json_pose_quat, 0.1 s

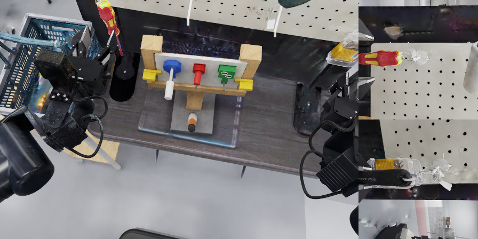R 570 -241 306, 95 -16 -26, -17 -98 -4, 18. L 555 281 337, 100 0 -6, 1 -100 3, 51. Camera 231 46 857, 32 7 -94, 21 -98 0
{"right": {"position": [0.570, -0.241, 0.306], "rotation": [0.039, 0.790, -0.081, 0.606], "gripper": 0.018}, "left": {"position": [0.555, 0.281, 0.337], "rotation": [0.009, 0.727, 0.013, 0.687], "gripper": 0.051}}

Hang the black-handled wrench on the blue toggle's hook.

{"right": {"position": [0.550, -0.216, 0.301], "rotation": [0.026, 0.792, -0.063, 0.607], "gripper": 0.006}, "left": {"position": [0.555, 0.281, 0.336]}}
